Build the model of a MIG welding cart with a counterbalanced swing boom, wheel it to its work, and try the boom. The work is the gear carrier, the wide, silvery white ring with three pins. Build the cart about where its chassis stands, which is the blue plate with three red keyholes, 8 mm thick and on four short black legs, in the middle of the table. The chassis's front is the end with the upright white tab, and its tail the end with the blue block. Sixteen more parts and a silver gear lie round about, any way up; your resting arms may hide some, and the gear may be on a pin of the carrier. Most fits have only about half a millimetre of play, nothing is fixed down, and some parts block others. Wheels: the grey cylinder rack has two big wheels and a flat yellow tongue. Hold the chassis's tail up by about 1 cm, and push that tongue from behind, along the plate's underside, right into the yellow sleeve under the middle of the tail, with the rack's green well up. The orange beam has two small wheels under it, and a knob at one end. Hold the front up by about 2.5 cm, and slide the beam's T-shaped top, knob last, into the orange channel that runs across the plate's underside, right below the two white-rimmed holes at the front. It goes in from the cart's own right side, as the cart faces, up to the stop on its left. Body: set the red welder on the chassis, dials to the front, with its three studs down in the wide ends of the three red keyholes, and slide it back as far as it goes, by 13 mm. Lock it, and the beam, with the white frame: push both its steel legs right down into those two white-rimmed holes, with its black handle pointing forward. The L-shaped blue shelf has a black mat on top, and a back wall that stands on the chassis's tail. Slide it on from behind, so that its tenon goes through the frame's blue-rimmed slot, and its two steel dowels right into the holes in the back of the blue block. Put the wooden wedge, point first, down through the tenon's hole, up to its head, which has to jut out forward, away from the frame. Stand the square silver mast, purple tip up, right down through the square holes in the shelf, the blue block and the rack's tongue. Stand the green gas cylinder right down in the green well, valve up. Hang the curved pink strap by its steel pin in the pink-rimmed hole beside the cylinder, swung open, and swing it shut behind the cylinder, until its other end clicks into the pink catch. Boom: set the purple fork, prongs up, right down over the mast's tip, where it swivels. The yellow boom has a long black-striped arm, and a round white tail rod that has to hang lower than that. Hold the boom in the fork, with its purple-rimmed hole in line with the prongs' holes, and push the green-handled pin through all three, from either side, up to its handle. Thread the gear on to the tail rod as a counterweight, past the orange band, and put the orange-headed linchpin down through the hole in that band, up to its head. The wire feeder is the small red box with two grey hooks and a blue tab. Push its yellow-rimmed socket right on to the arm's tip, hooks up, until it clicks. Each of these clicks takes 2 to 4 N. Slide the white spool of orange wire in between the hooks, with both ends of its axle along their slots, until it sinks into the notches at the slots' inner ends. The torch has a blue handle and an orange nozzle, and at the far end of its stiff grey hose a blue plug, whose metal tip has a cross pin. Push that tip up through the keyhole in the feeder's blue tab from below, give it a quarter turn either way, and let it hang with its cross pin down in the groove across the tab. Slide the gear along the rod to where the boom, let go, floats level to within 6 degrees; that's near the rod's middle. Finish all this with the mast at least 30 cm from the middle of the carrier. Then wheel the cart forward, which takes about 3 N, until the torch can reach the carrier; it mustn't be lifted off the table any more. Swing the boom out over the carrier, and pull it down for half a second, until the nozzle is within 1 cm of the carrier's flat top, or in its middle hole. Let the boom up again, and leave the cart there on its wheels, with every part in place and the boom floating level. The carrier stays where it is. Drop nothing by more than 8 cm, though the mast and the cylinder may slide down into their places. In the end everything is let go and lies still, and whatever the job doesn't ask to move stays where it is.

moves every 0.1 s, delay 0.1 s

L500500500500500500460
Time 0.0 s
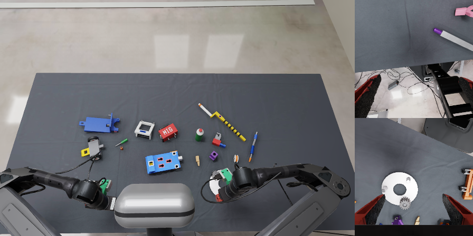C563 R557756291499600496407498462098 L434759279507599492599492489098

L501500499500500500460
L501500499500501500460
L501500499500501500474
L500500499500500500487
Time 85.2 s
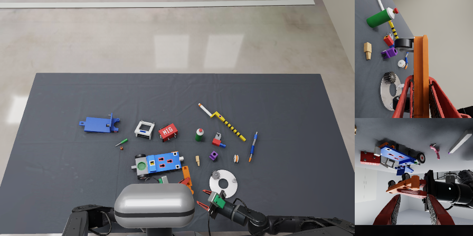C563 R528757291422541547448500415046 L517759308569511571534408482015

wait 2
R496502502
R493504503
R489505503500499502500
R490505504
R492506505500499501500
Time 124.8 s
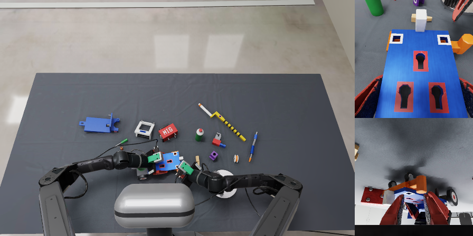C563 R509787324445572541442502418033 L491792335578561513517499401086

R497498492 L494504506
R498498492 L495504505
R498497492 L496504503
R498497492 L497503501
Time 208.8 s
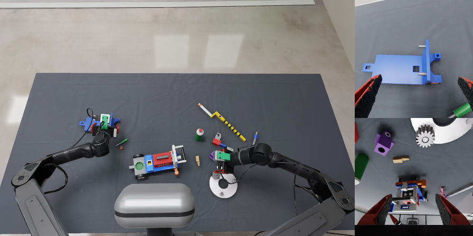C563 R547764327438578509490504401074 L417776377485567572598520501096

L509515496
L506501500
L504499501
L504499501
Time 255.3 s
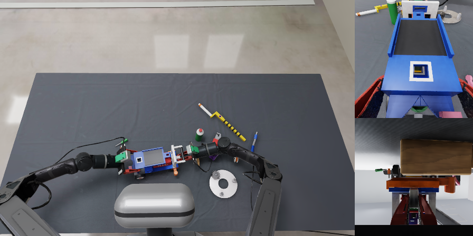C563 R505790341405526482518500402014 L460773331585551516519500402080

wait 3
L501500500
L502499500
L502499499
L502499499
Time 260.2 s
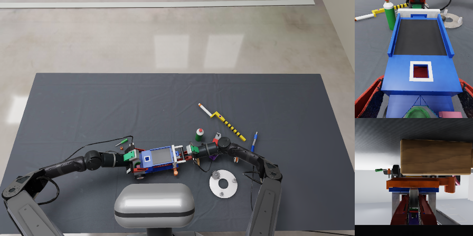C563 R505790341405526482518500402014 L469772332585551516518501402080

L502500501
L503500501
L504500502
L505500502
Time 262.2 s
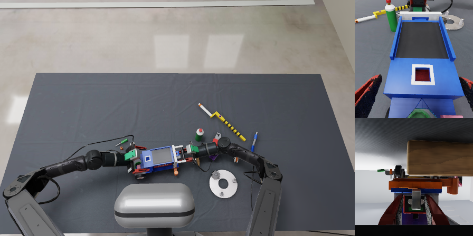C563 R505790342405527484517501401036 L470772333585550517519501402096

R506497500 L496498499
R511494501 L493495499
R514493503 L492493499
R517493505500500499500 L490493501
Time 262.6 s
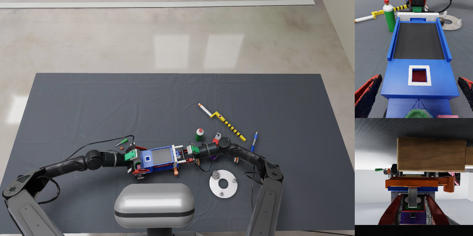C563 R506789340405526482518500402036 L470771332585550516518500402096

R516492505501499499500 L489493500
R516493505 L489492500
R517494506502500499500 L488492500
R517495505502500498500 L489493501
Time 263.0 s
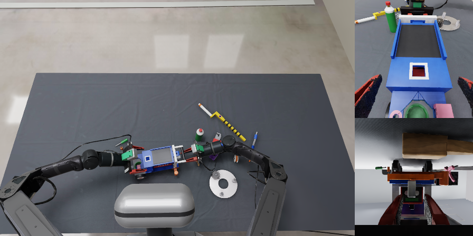C563 R511786341406527481520500402036 L467768332585550516518500402096

R517496505503498497500 L491494501
R518498503505496497500 L492495500
R518498504505496496500 L492495500
R519500505505497496500 L492495500
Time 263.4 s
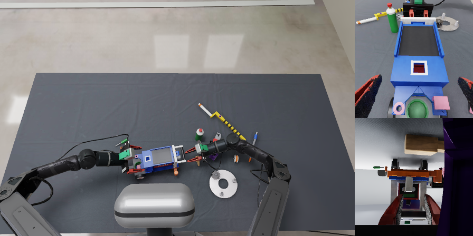C563 R516785341407530477525504403036 L465766332585550516518500402096

R517499505505497496500 L493495500
R517501504506496495500 L495497500
R518500504507494495500 L497499500
R519500504507494495500 L498500500
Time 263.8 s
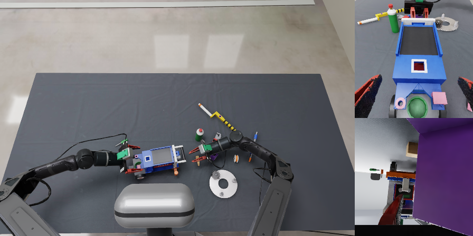C563 R522785340411537473532509406036 L464765332585550516518500402096

R515500505506496495500 L498500500
R515501504507495495500 L498500500
R517501502508492494500 L498500500
R516500503508493494500
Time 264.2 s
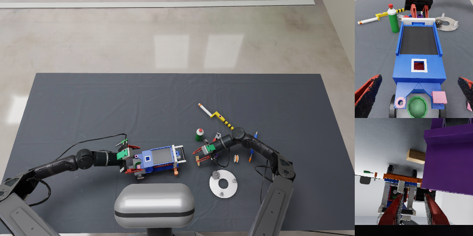C563 R527786340417545468542514410036 L463765332585550516518500402096

R516500504509492493500
R518501502511490492500
R511499502508493495500
R510499502508493494500
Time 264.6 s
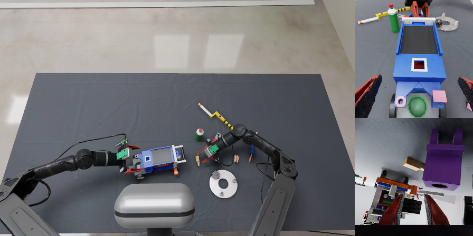C563 R533787340425556464554520418036 L463765332585551516518500402096

R513501501510490492500
R513499501512488491500
R513499501512488491500
R511499500512487491500
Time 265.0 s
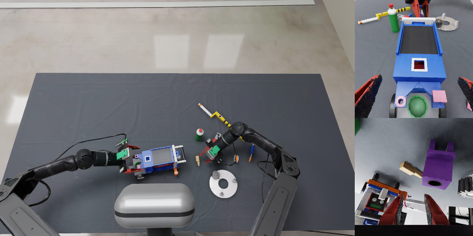C563 R537788340438569463568524430036 L463765332585551516518501402096

R509500501512487491500
R507500501512488492500
R505500500512488492500
R504500500512488491500
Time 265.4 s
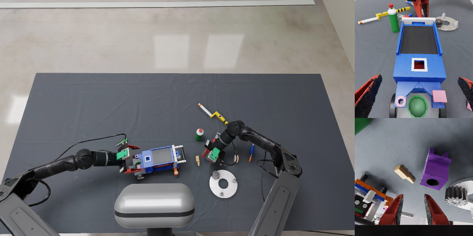C563 R540789339454582465582524449036 L463765332585551516518501402096

R503499500512487491500
R501499500512487491500
R498499500512487492500
R495500500512487492500
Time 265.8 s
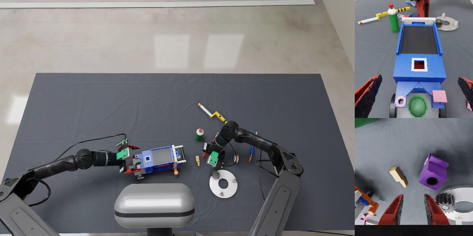C563 R542789339471592473593520468036 L463765332585551516518501402096

R493500500512487491500
R490499499511488492500
R489499499509489494500
R491499500507491495500
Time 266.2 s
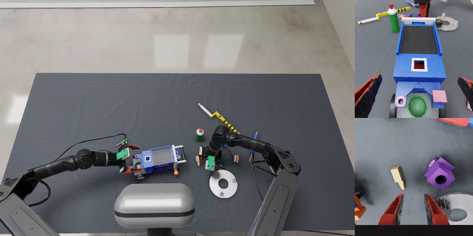C563 R540790338486598483598512486036 L463765332585551516518501402096

R492500500506494496500
R492500500505495497500
R492500500504495497500
R493500499503496498500
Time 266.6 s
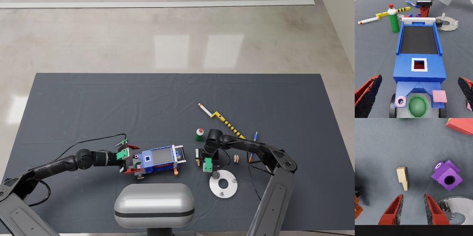C563 R538790339492599490600507495036 L463765332585551516518501402096

R493500500503496498500
R494500500503497498500
R494500500503497498500
R496500499
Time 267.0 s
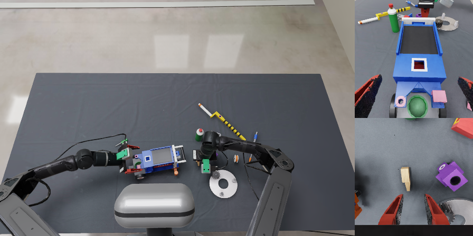C563 R535790338496600494600504501036 L463765332585551516518501402096

R496500500
R496500501501499500500
R496500501502499499500
R497500500
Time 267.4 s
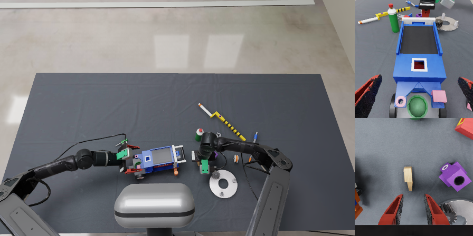C563 R534790338498600496600503503036 L463765332585551516518501402096

R496501500501498499500
R496500500
R496500500
R497500501502499500500
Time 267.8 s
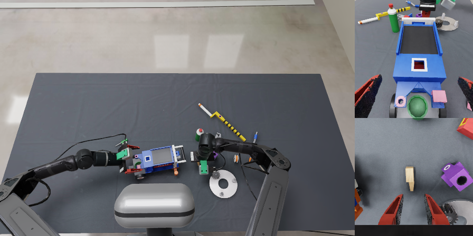C563 R533790338499600497600501504036 L463765332585551516518501402096

R497500501502498499500
R496500500
R495500500
R496500501501499499500
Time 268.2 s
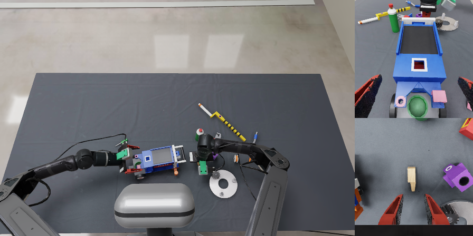C563 R532790338500600498600500506036 L463765332585551516518501402096

R498500501
R498500501
hold
hold
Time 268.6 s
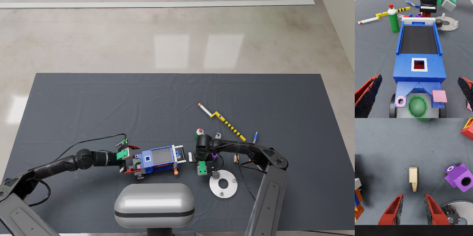C563 R532790338501600499600499507036 L463765332585551516518501402096

hold
R499506501501500500500
R500512500
R500516498
R501513500501501500500
R500513501
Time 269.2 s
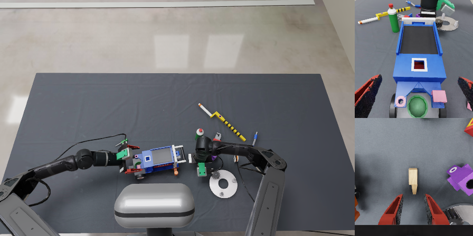C563 R532794338501600500600499507036 L463765332585551516518501402096

R500514501
R500516500
R500513500
R500510501
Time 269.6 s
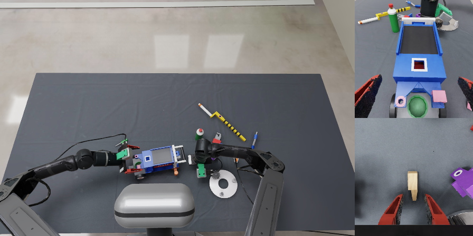C563 R532799338501600501600499506036 L463765332585551516518501402096

R500507501
R500504501
R500502501
R500501502500500501464
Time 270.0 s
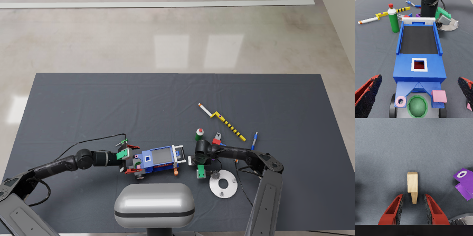C563 R532802337501600500600498506036 L463765332585551516518501402096

R500501502500500501464
R501500501500500500477
R501500500500500500491
R501500500500500500492
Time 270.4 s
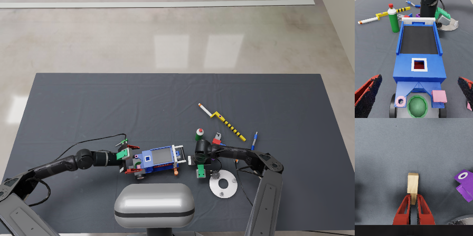C563 R532802338501600501600499506010 L463765332585551516518501402096

R501500500500500500492
R500496500
R500491500
R500481500
R500472500
R501466502
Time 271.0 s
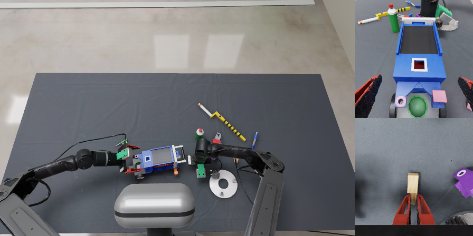C563 R531799337500600500600500507010 L463765332585551516518501402096

R501465501
R501478501
R501491501
R501498499
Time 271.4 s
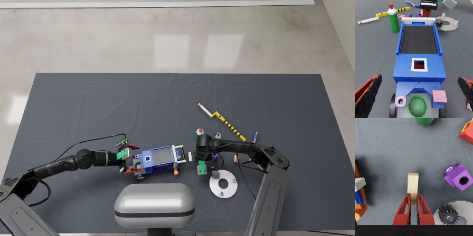C563 R531788339500600501600500507010 L463765332585551516518501402096

R501499498
R501499498
R501499498
hold
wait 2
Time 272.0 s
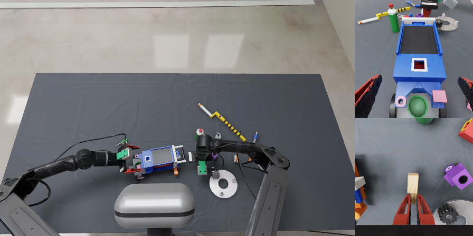C563 R531787338500600501600500507009 L463765332585551516518501402096

hold
R499499499499503500492 L502496496502501500495
R497498498498506500492 L504492492504503499495
R496497498498507501492 L505489490505504499500
R496497499498507501492 L505490491505504499489
R495496500499506500492 L506489491505504499489
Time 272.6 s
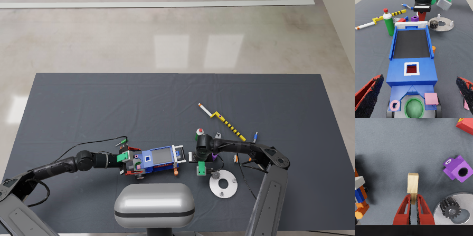C563 R531787336500600498600500500009 L464763329585550515515504401092

R495497500499506500492 L506489490505504499494
R494496500498506501492 L505489490505504499500
R495496500498507501492 L505489491505504499500
R496497502499505500492 L504492494504503499500
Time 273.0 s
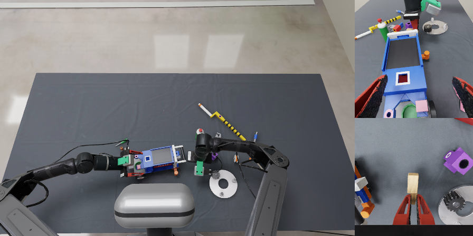C563 R530786335500600495600500490009 L467759325587548513509511401081

R496498501499505500492 L504491493504503499489
R495497500499506501492 L505490491504503499489
R495496500499506501492 L505489490505504499494
R495496500499506500492 L506489490505504499500
